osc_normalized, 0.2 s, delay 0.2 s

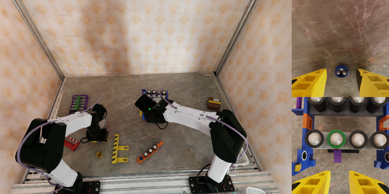R 315 -61 122, 51 -6 -86, -9 -100 2, 24. L 238 238 15, -1 0 -100, -6 -100 0, 41. Camera -119 16 833, 62 -4 -78, -5 -100 2

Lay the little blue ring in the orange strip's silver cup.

[0.002, 0.003, 0.002, 0.000, 0.000, 0.000, 0.48, 0.000, 0.000, 0.000, 0.000, 0.000, 0.000, 0.20]
